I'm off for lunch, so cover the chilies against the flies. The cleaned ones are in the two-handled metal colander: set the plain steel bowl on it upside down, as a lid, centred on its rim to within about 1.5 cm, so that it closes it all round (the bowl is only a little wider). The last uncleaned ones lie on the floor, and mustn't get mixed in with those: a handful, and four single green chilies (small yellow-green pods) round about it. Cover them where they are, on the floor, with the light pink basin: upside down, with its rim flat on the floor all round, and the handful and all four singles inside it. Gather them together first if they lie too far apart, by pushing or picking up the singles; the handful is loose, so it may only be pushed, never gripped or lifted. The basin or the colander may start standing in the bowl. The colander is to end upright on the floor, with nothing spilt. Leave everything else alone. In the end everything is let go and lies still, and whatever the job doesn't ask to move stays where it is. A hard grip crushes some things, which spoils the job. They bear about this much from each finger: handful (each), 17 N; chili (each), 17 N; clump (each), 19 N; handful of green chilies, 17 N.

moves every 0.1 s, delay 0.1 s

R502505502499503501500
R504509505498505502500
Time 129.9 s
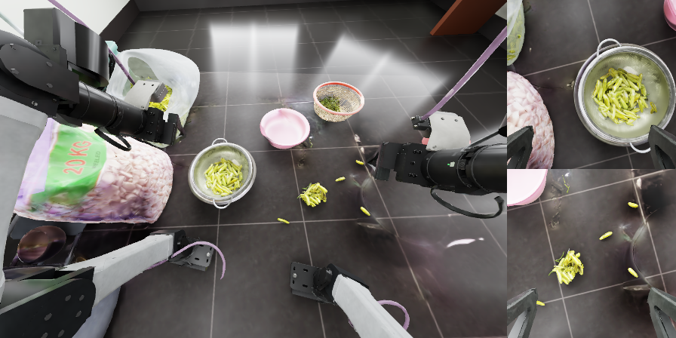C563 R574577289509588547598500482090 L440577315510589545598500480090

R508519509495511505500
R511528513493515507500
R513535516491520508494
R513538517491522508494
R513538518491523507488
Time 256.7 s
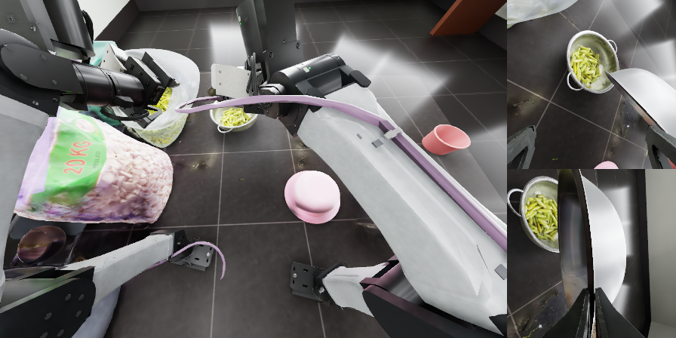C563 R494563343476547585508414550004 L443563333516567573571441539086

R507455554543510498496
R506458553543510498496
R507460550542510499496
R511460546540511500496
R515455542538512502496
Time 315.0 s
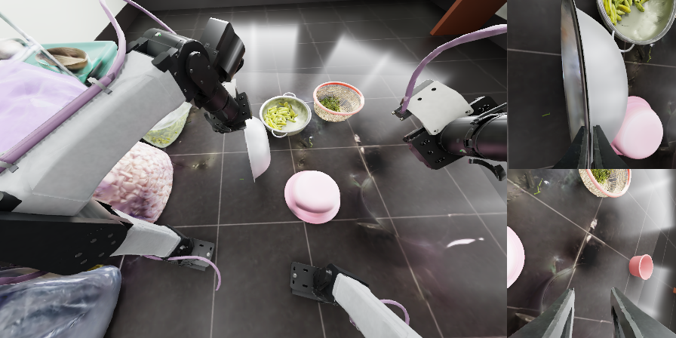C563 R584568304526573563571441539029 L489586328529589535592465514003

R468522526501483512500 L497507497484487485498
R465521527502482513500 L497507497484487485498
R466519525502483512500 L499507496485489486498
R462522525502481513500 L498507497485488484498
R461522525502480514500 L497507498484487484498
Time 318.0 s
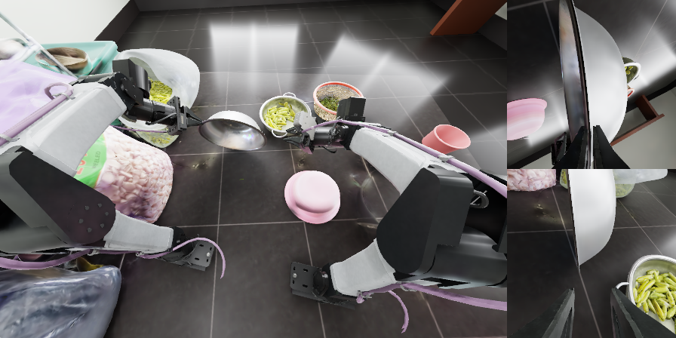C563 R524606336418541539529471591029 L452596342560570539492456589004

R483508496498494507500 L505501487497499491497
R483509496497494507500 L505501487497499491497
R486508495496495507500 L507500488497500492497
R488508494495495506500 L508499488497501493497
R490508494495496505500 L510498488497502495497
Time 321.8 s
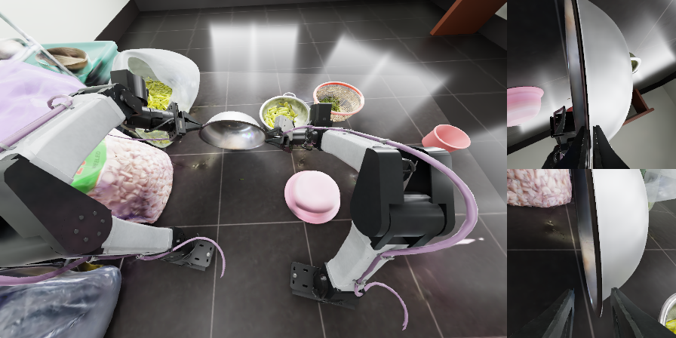C563 R507613340409532527519474595029 L453596338566564539486460590003

R501498508503502498500
R501498507503502498471
R500498506503501499471
R500497504502500499488
R499498501
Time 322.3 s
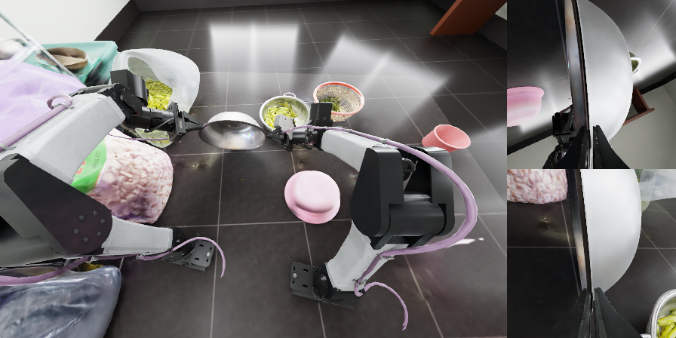C563 R508613342410533530520471594003 L453596338566565539486460590003

hold
hold
hold
hold
hold
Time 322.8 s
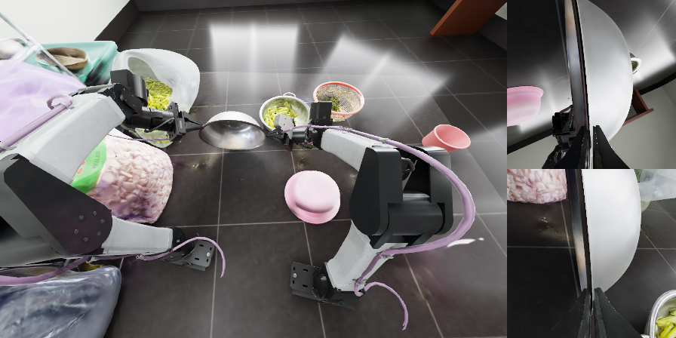C563 R508613342410533529520471594003 L453596338566565539485460590003

hold
R499494500503499501498 L500495502503501499498
R498488501506499501498 L502490504506501499498
R498476502509498501498 L503479505509502498498
R497465503513497502498 L503468506513503497498
R497452501517498500498 L502459503517504496498
R497440500522499499498 L501451499522505494498
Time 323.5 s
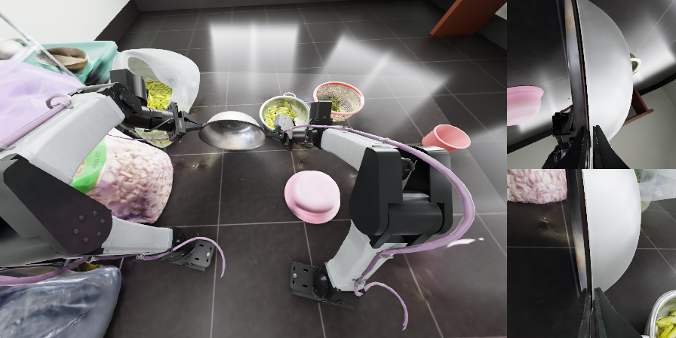C563 R508613342410533529520471594003 L452596338565565539485460591003

R498433499527499497498 L503448497527506493498
R500430498530500496498 L505447496530507492498
R505436500531501495498 L509454499531508492498
R509443502531502495498 L512462503531509493498
R512450504530502495498 L515469507530509493498
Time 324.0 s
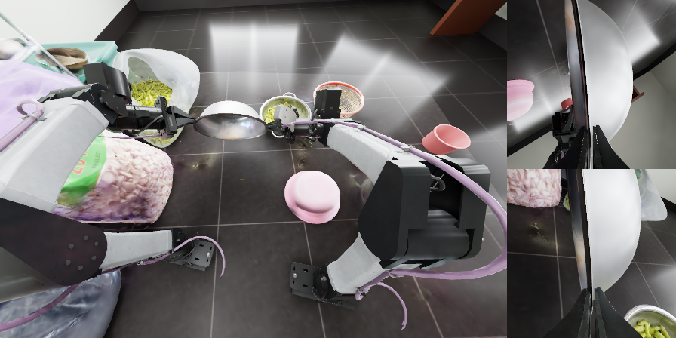C563 R507600342412531535519455587003 L452586336568555549484446583003

R516451506531503495498 L517470510530509493498
R518451507531503495498 L520469512531510494498
R520449508532503495498 L522467513532510495498
R521450508532503495498 L522467514532510495498
R520451508532503495498 L522468513532509495498
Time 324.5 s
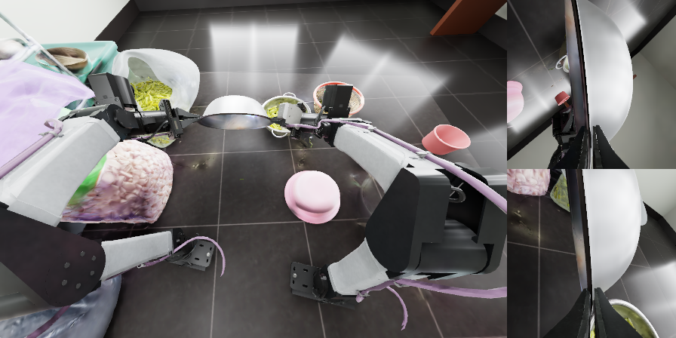C563 R512595344415530543518440578003 L455586338572542555483434573003

R520454507532503495498 L521469513532509496498
R520455507531503495498 L521469513532508496498
R520456507531503495498 L521469513531508497498
R520457508531503495498 L521470514531508497498
R520459508530504495498 L521472515530508497498
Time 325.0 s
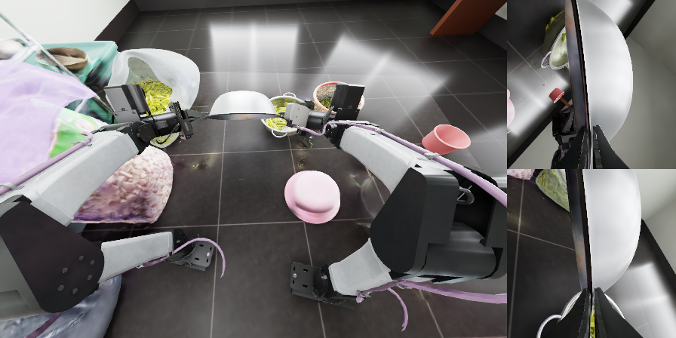C563 R518593348417525551518427566003 L461586342576530558482424562003

R521463508529504494498 L522475516530508497498
R522465509529504494498 L522477516529507497498
R521467509529504494498 L522478516529507497498
R522469511529503494498 L522479517530506497498
R522472512528503494498 L522481517529505497498
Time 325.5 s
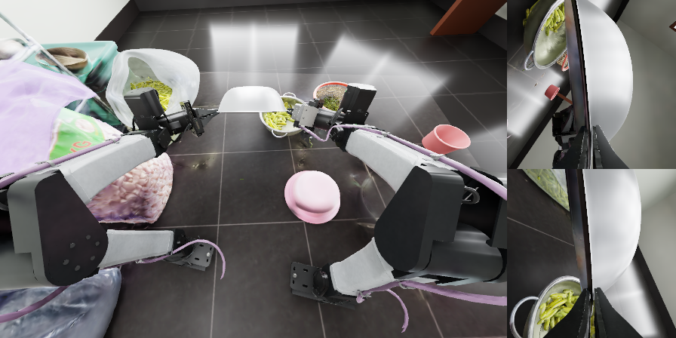C563 R525591351421520558519418554003 L468588348580518557482416551003

R523475513528503494498 L523483518529504497498
R524477513528503494498 L524484518529504497498
R527478515529503494498 L527485519530504496498
R529478516530503494498 L529484521531504496498
R533478518531503493498 L532483524532503496498
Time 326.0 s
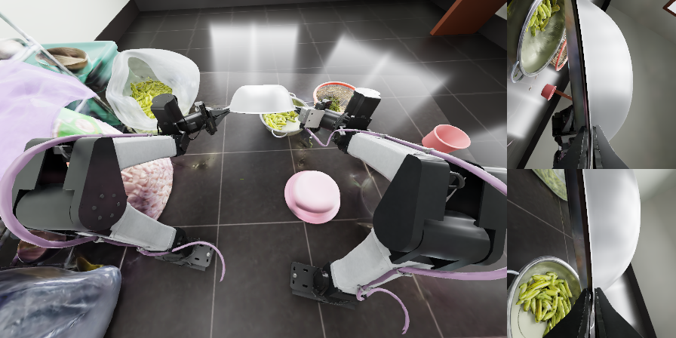C563 R534595357425515565518411542003 L476594356583508555481411542003

R534474520532503493498 L533479525534503495498
R525466514530502493498 L524470517532502496498
R524463516530501493498 L523467517532501495498
R526463517530501493498 L525467518532501495498
R523462515528501493498 L521465516530501495498
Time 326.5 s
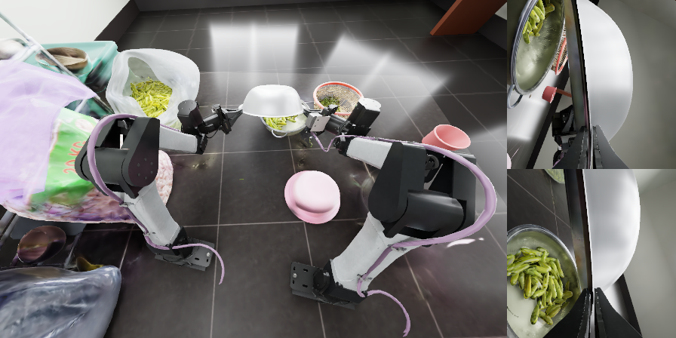C563 R544602364428509569518407531003 L486602365585501552481407532003

R525469514526501494498 L525472515527501495498
R526472514524500494498 L524475513525500495498
R522470514523500494498 L520473512525500495498
R521470511521500494498 L520474510522500495498
R519469508519500495498 L518473507521500496498
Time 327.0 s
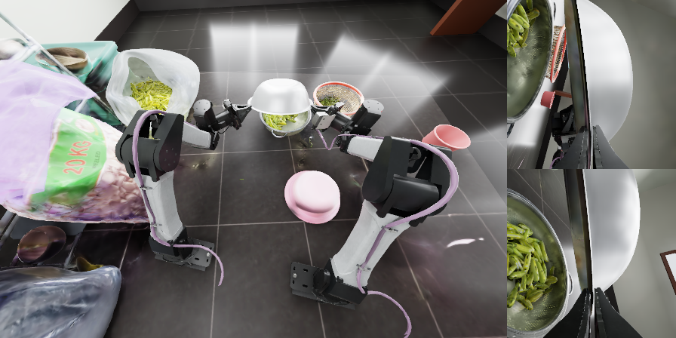C563 R552605371430503571518404521003 L495606373586495551481405523003

R518467508519500495498 L516471507520500495498
R516467506518500494498 L514472505520500496498
R514469504517500495498 L513473503518500496498
R512469503516500495498 L511473502517500496498
R511470503515500495498 L510474502517500496498
